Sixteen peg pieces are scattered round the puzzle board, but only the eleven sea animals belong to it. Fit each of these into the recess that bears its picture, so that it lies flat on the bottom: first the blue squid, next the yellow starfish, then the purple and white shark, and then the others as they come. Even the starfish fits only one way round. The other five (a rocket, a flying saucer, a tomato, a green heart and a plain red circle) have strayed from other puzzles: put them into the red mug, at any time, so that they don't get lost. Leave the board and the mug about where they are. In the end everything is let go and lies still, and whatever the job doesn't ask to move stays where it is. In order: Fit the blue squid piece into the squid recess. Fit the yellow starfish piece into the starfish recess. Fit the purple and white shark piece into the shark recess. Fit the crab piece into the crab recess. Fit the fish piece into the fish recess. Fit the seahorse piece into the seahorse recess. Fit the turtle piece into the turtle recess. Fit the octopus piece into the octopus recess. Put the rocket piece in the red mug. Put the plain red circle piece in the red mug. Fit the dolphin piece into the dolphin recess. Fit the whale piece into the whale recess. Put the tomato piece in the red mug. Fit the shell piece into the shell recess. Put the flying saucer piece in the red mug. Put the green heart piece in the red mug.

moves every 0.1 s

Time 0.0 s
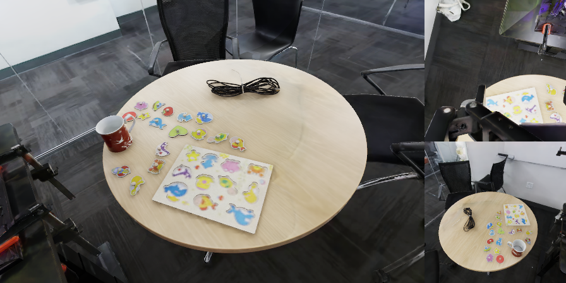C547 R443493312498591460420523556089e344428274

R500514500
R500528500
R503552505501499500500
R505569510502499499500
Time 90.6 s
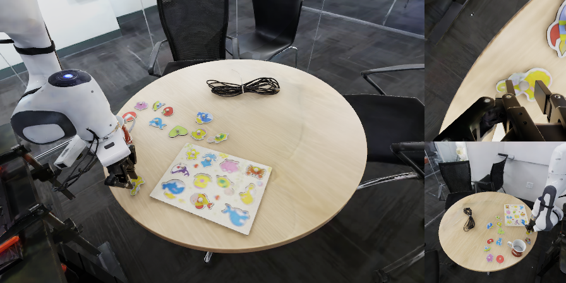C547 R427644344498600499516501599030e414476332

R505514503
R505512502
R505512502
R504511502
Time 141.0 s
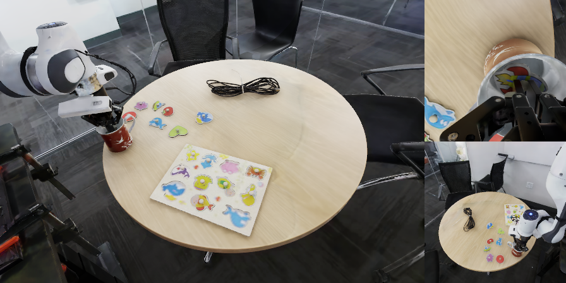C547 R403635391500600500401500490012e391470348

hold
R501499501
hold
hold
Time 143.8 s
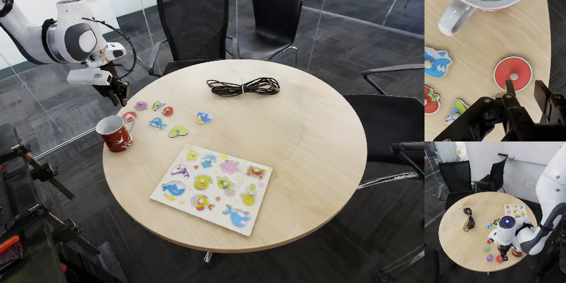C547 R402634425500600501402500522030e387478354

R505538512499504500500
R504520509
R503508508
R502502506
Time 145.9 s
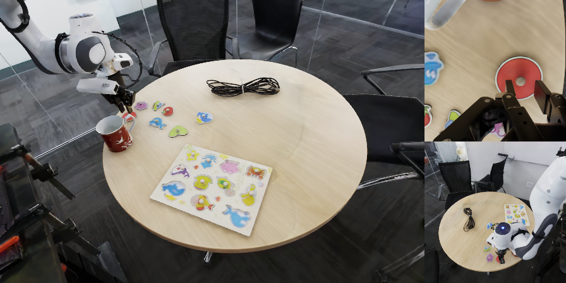C547 R403642427500600499403500524030e386487358

R501515502
R502513502
R502509503
R501505503
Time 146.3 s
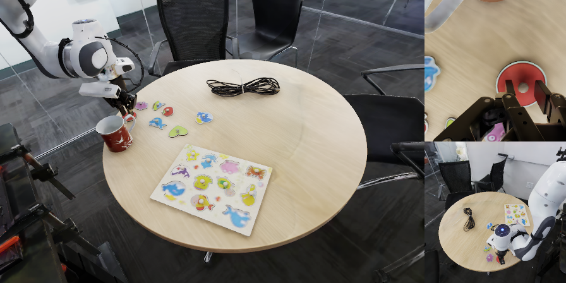C547 R403646426500600499403500524030e387490359

R501503503
R501501503
R501501503
R501501503
R501501502
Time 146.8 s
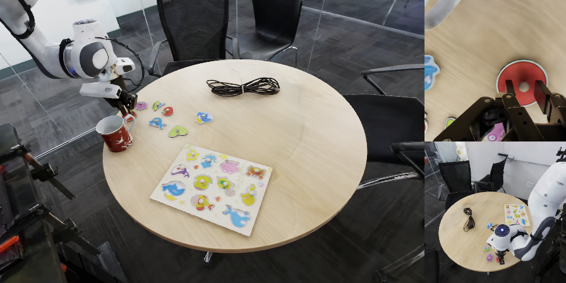C547 R403646427500600499403500524030e387491359

R500501502
R500501501501500500470
R500501501501500500470
R500501501500500500473
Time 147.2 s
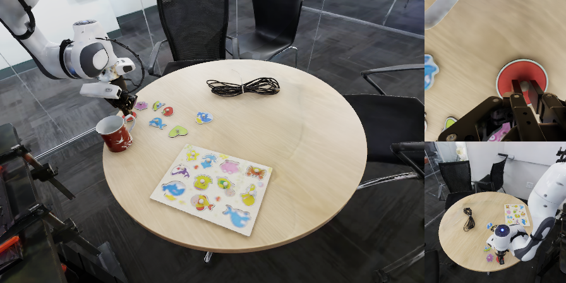C547 R403647427500600499403500524016e387491359

R500500500500500500484
R500498500500500500488
R500495500500500500488
R500484500500500500488
R500472500
R500457499
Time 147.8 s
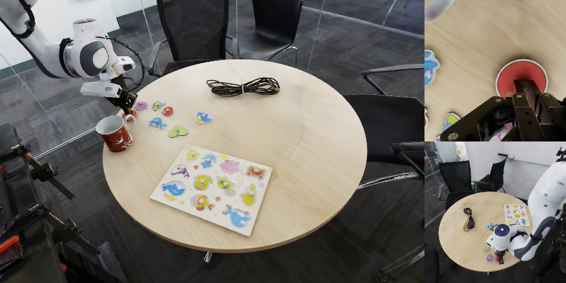C547 R404645429500600501403500524012e387490358

R499445496
R496437490
R493433485497500501490
R491436478496500502490
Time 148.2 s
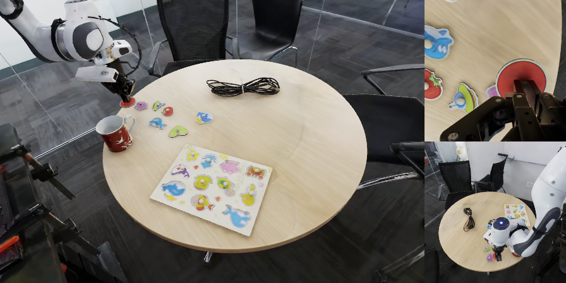C547 R405631432502600503403501524012e386480356

R490440472496500502490
R491454451496500503490
R491466432496500503490
R491477409497500502490
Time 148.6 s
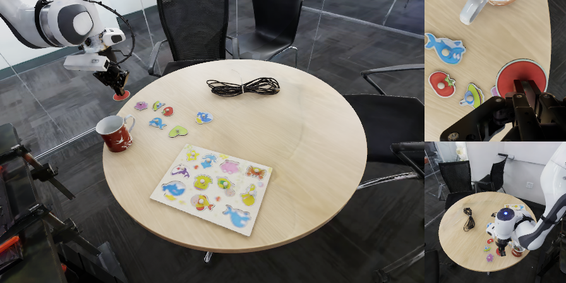C547 R405621424501600501403501524012e385468350

R490483397
R490488401
R490489410
R491491436
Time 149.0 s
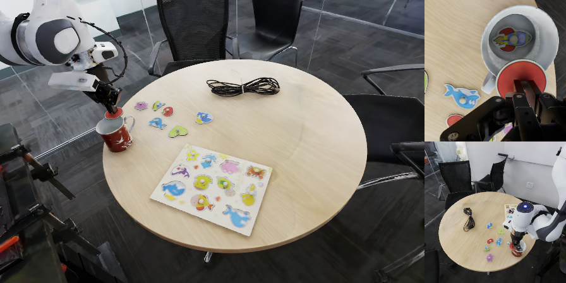C547 R405621399500600500403500525012e387460344

R492493459
R493492477
R494491487
R496490490
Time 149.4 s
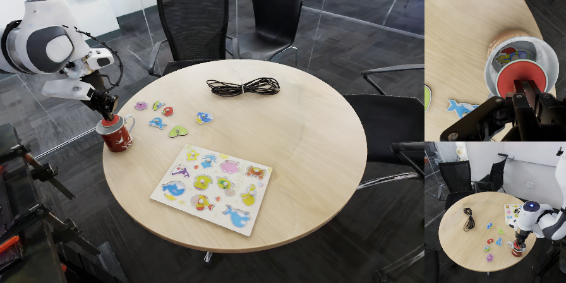C547 R404622393500600500403500525012e387459342

R496490491
R497490492
R498492494
R499495496
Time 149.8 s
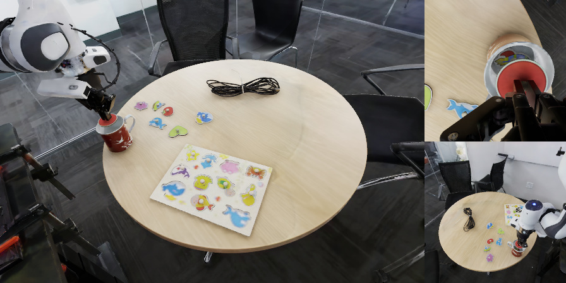C547 R403620392501600500403500523012e386457341

R500498498
hold
R501502501
R500503501
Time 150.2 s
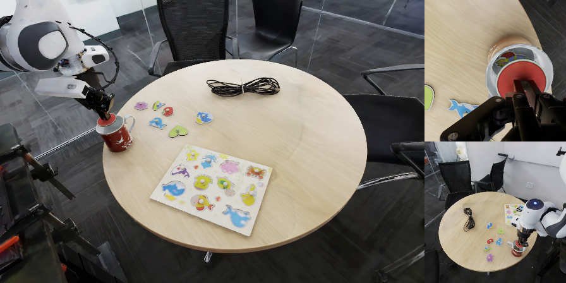C547 R404619391501600500403501523012e386456340

R500503502
R500503502
R500503502
R500503502
R500503502
R500503502
R501504504
R501506507
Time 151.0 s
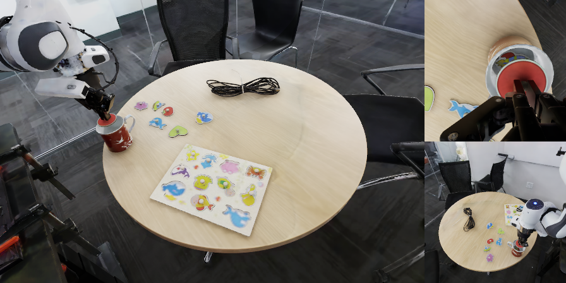C547 R404619391501600500403501524012e386456340

R502510507
R501513506
R500518505
R500522505
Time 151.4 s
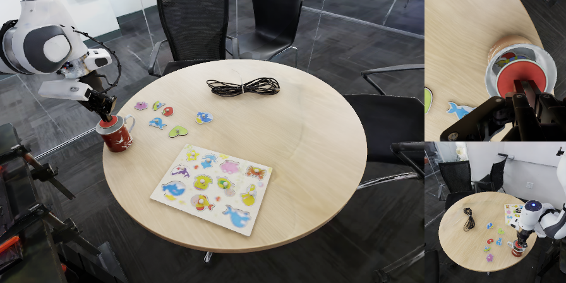C547 R404622391500600500403500524012e387458342

R501525505
R501527505
R502527505
R503527505
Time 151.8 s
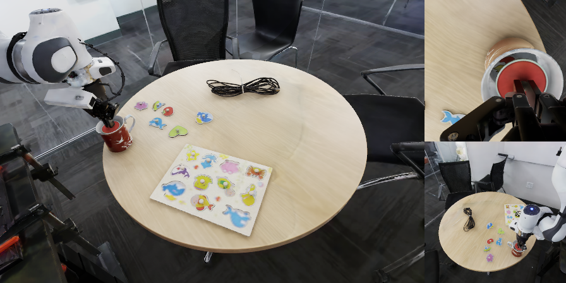C547 R403629391499600500403499524012e389464345

R503524505
R503521504
R502516502
R501512500
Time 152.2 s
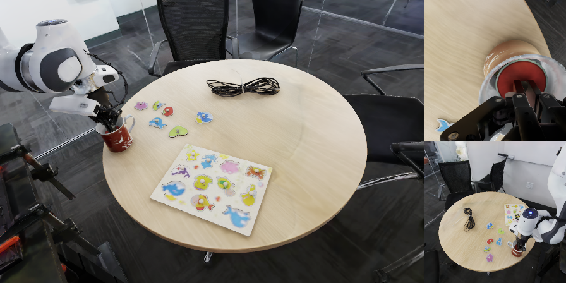C547 R403634391499600500403499524012e390468348

R501508500
R502504501
R503502502
R503501503
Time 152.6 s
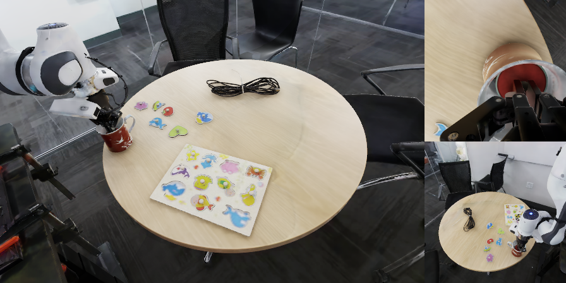C547 R402635390499600500403499524012e390469349

R503501503
R503501503
R502501502
R501501501
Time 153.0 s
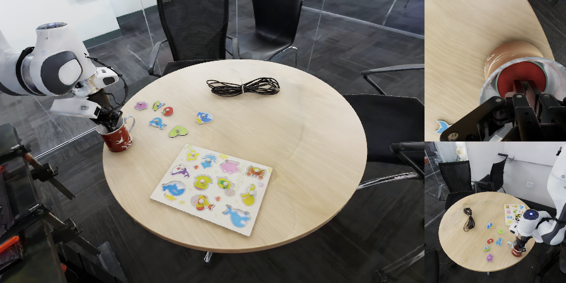C547 R403635391500600500403500524012e389469349

hold
hold
hold
hold
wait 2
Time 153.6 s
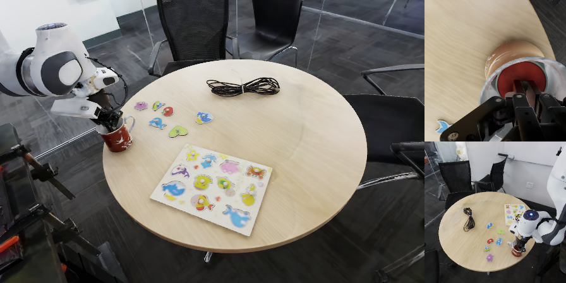C547 R403636391501600500403501524012e389470350

R500500500500500501514
R500500500500500501509
R500498500500500501509
R500496500
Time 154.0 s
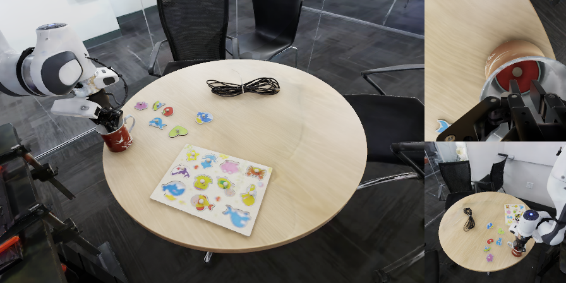C547 R403635391501600500403501524021e389470349

R500492500
R499488500
R499472499500500501509
R498456499500500501509
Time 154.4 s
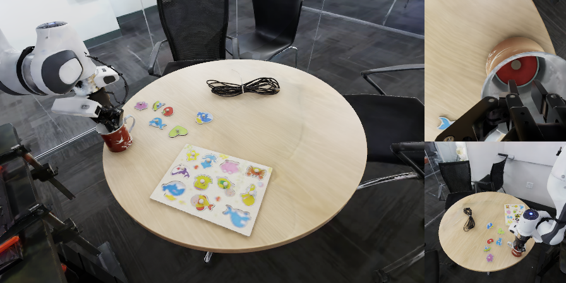C547 R404634392501600501403501524027e388468349

R498447497500500501506
R497444492
R505456496
R513469501497501502500
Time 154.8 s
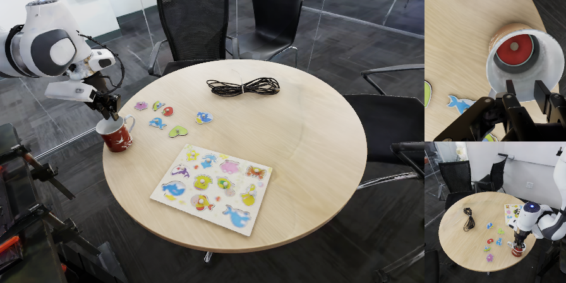C547 R406622395502600503403501526030e388461343

R533486516497502502500
R550498530497503502500
R563512543497503502500
R568526551498504502500
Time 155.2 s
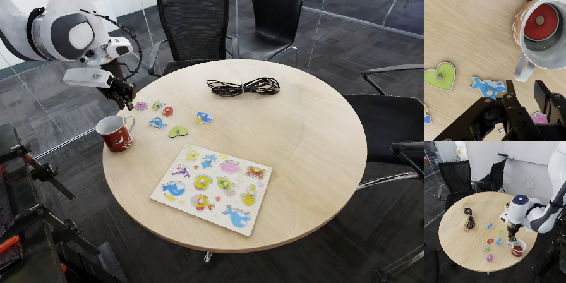C547 R421619403503600501405502530030e393463342

R555539546498503503500
R541547539498502504500
R521550527499500504500
R508548518499500504500
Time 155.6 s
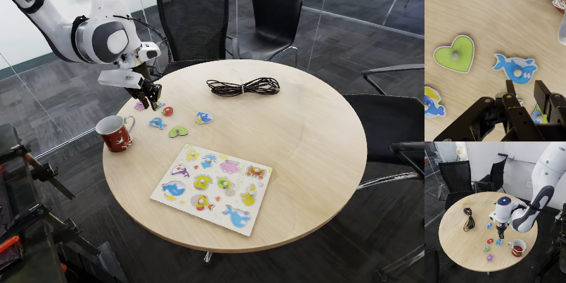C547 R434631413503600500406503533030e400477346

R500541511499499504500
R498533508499499503500
R498521507
R498512506
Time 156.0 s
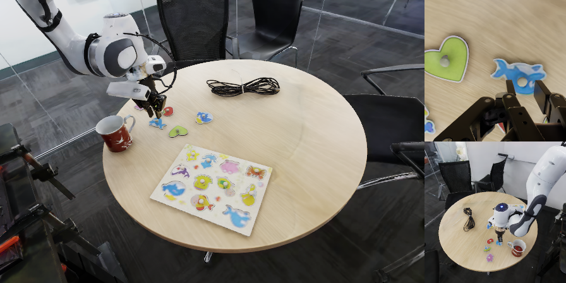C547 R434641414502600499406502534030e402486349

R498505506
R498501505
R497499504
R496499503
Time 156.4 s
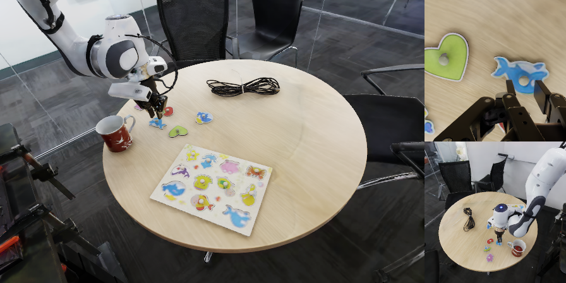C547 R435642415502600500406502534030e402487349

R496500502
R496500502
R497500500
hold
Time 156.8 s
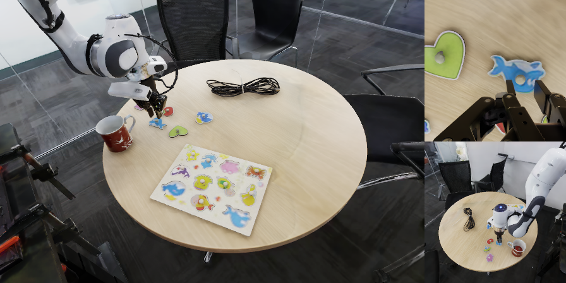C547 R434642415500600500405501533030e402487349

hold
hold
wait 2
R500504500
R500508500
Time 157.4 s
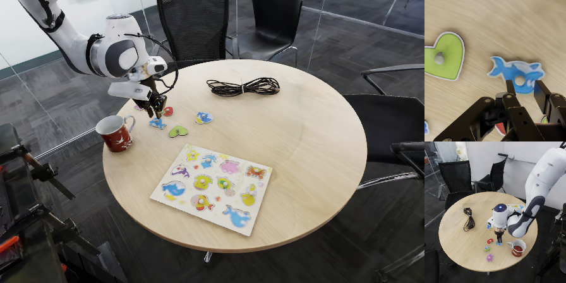C547 R434642415500600499405500532030e402488349

R500512500
R501515501
R501514501
R502512502
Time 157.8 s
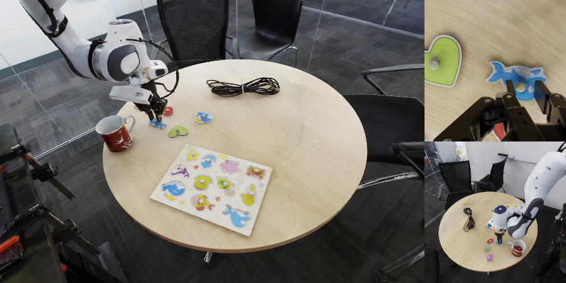C547 R433645414499600498405500533030e402491350

R502508502
R502505502
R502502502
R502501502
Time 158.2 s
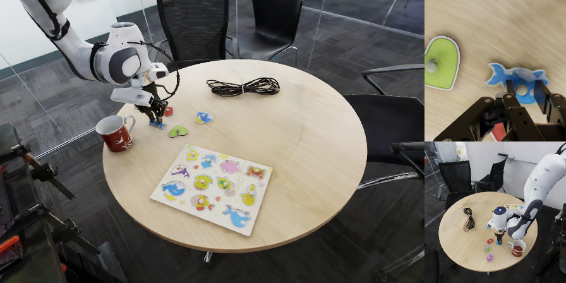C547 R433647415499600498405500533030e402492350

R502501502
R502501502
R502501501
hold
R501501501501500499470
R501501501501500499470
R501500500501500499474
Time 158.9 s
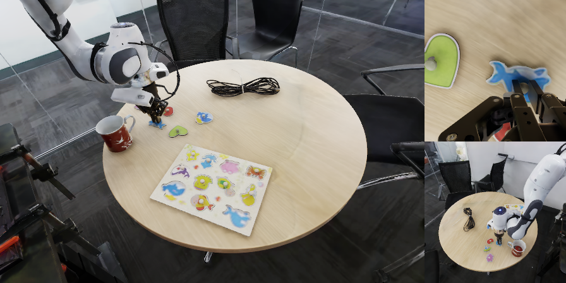C547 R434647415500600499405500533014e402493350

R501500500501500500484
R501496499500500500487
R500492498500500500487
R500473498500500500487
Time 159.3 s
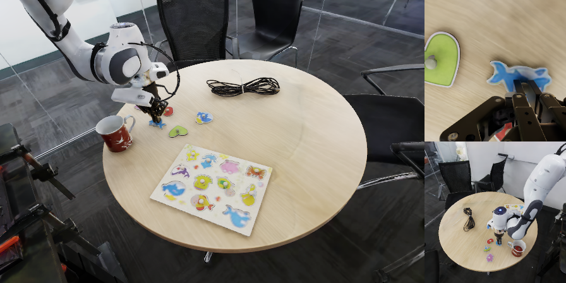C547 R434647416500600500405500533012e402492350

R501454497
R507437486500509500490
R510426472499518501490
R521436446498537501490
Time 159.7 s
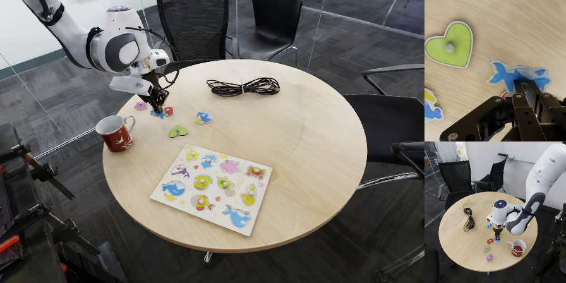C547 R439635416502600503409501542012e402483348

R529449426497551502490
R535468412497562502490
R537480408498568502490
R538487409499571501490
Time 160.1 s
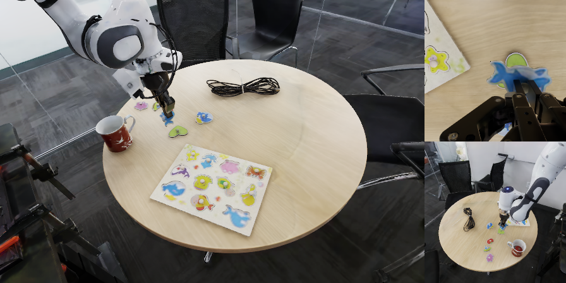C547 R454627394503600499448502586012e403473342

R537490413500572500490
R537493416500573500490
R537495419500573500490
R538501421500573500490
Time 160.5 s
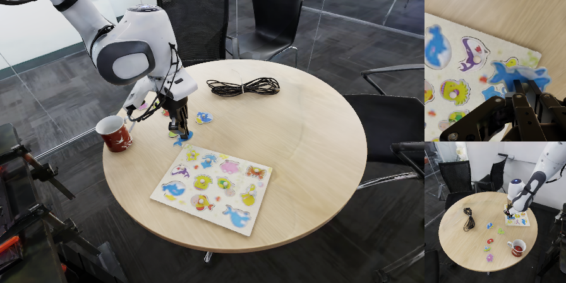C547 R470627369504600497519502598012e406471338

R539507422500573500490
R540516423500573501490
R540523424499572503490
R543528427500572503490
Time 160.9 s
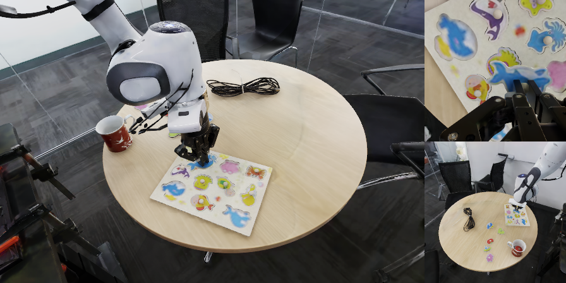C547 R484629344503600494580501561012e412475334

R547530429500573503490
R546532434501570503490
R545532438501566504490
R534530456501551504490
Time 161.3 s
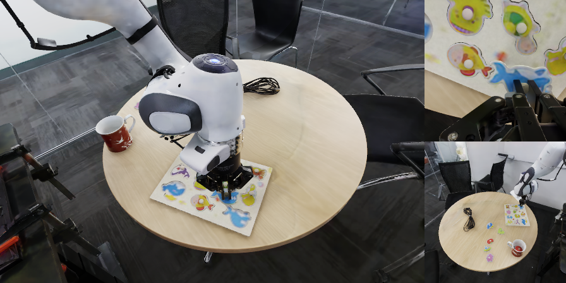C547 R499636322499600493600501497012e420486330

R525528471501538504490
R513522489502523503490
R504516500502514503490
R499509505502508503490
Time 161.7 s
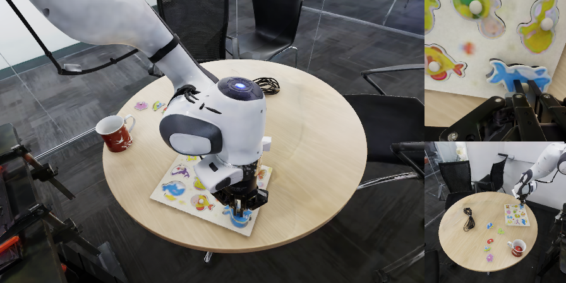C547 R504642316498600494597501476012e424494327

R497504505502506503490
R496502504502505504490
R495501504502505504490
R496501502502504503490
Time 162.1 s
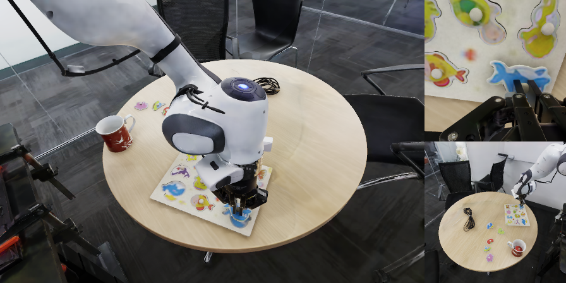C547 R504643317496600494596502473012e424495327

R498501499501502502490
R499501498
hold
hold
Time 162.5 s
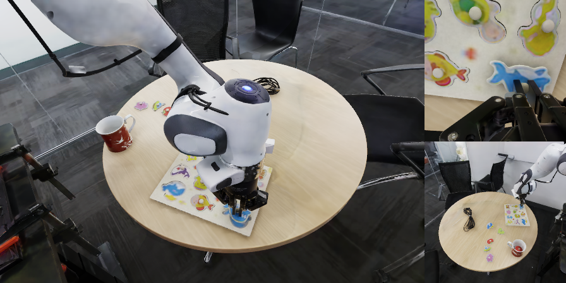C547 R504643317494600495596504471012e425495327

hold
R499501502
R499501502
hold
hold
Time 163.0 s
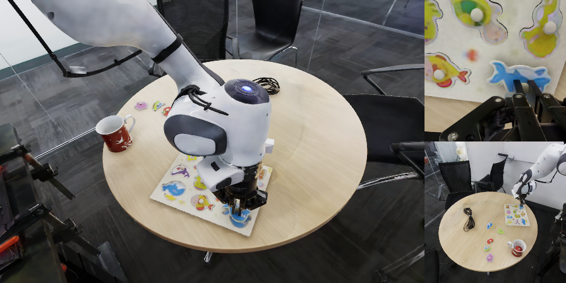C547 R503643317494600496596505471012e425495327

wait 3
R500499496
R499499494
R498499491500500499490
R497500489
R497502491
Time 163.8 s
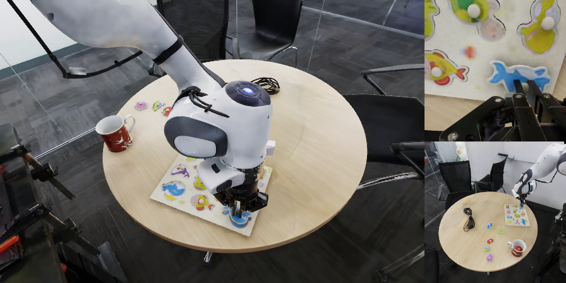C547 R504643316494600496595505470012e425495326

R496504494
R496506496
R497507497
R499508498
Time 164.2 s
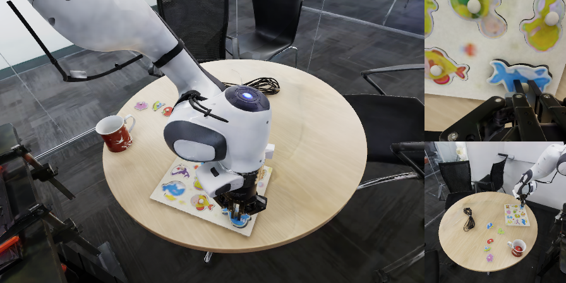C547 R503645315493600496595505470012e426496326

R500507498
R501506498
R503505498
R504504499
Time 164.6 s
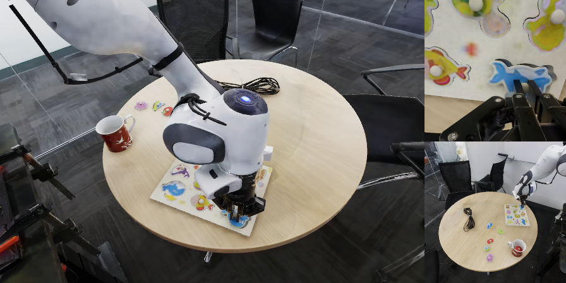C547 R502646315493600495595505470012e426497326

R504504499
R505504499
R505503500
R505503500
R504503500
R503503499
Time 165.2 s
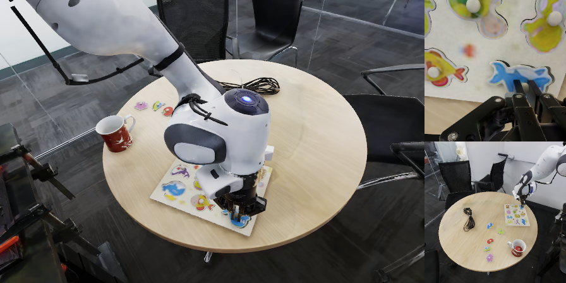C547 R503646315493600495595505470012e426497325

R503503499
R502503499502499498490
R502503499502499497490
R500503498503500496490
R498502498503500497490
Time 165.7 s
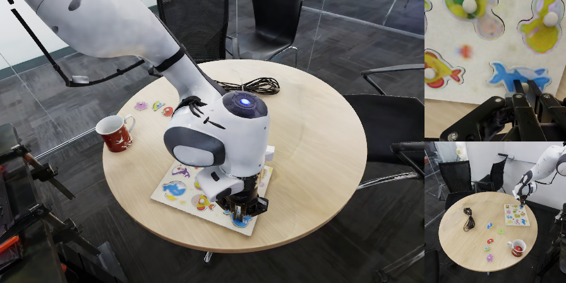C547 R504647315496600497596503471012e426497324

R495501498
R492500498
R491500499
R491500499
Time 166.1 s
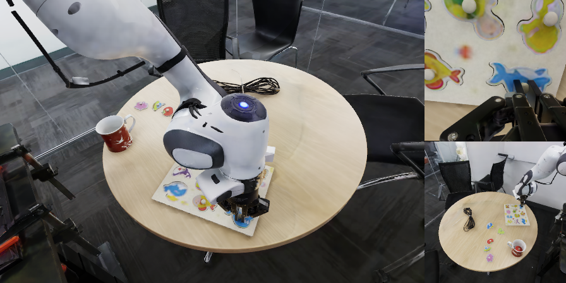C547 R505647315498600498596502471012e427497324

R491500499
R491500499
R491500499
R491500499
R491500499
R491500499
R491500499
R491499499
R491499499
R490499499500500501518
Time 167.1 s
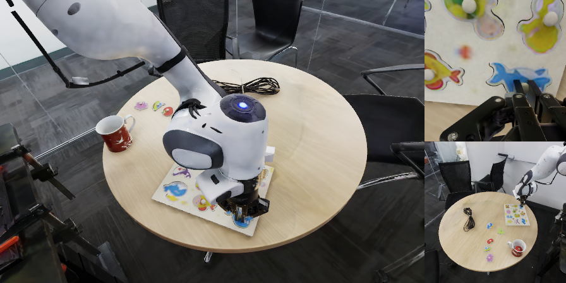C547 R505647315498600498596501471012e427497324

R489499499500500501518
R489495498500500501518
R490491498500501501509
R492482498
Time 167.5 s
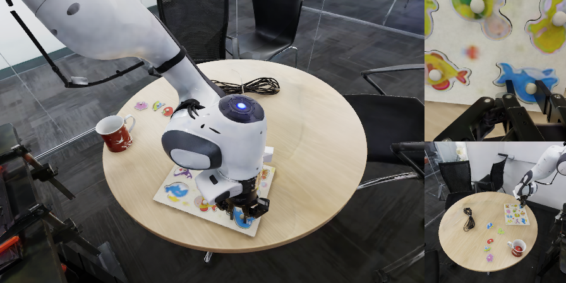C547 R504647315498600499596502471030e427497324

R492474498
R492466498
R493460499
R491462500500499501500
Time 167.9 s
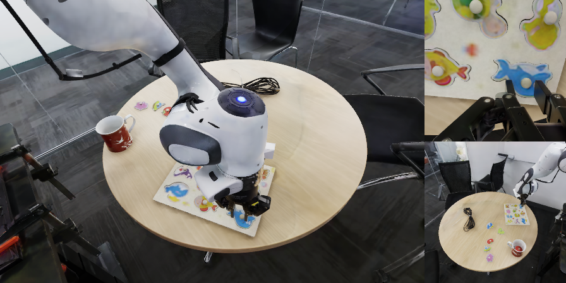C547 R505643315499600499595501470030e426493324

R489468503500497501500
R483476519499488502500
R480482534499480502500
R475486558498467502500
